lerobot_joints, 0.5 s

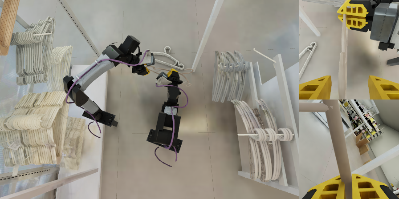R joints 9 86 20 63 -11 -54, 384 -139 605, 94 34 -4, 23 -54 81, 3. L joints -26 95 91 -56 29 36, 327 -16 667, 20 -63 -75, -94 -33 3, 37. Camera -46 -226 1543, 23 15 -96, 35 -93 -6
{"right_j1.pos": 8.6, "right_j2.pos": 85.9, "right_j3.pos": 20.3, "right_j4.pos": 63.3, "right_j5.pos": -11.1, "right_j6.pos": -54.4, "right_grip.pos": 3, "left_j1.pos": -25.8, "left_j2.pos": 94.9, "left_j3.pos": 91.2, "left_j4.pos": -55.8, "left_j5.pos": 28.8, "left_j6.pos": 36.1, "left_grip.pos": 40}

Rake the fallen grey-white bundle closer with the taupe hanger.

{"right_j1.pos": 8.6, "right_j2.pos": 85.9, "right_j3.pos": 20.3, "right_j4.pos": 63.3, "right_j5.pos": -11.2, "right_j6.pos": -54.4, "right_grip.pos": 0, "left_j1.pos": -27.2, "left_j2.pos": 96.2, "left_j3.pos": 89.5, "left_j4.pos": -51.3, "left_j5.pos": 26.8, "left_j6.pos": 34.3, "left_grip.pos": 40}
